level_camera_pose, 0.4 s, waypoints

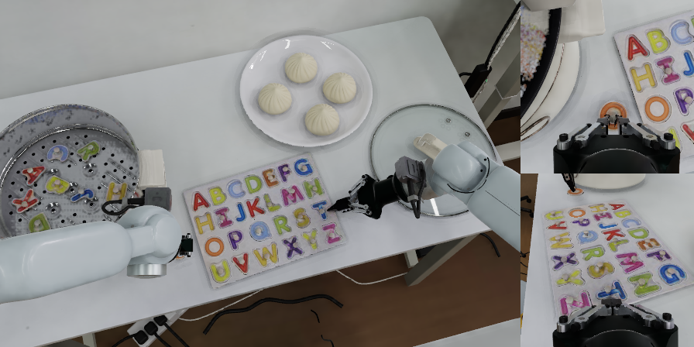R 153 1057 399, -72 70 -1, -2 -1 100, 0. L -171 1032 302, 0 98 21, 100 -1 3, 8. Camera 1071, 0 91 42, 100 0 0
R538764350428570499498499600000 L457758326500598521600499503008

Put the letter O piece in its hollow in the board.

R538765349429570499498500600000 L459754326511598519590498457000
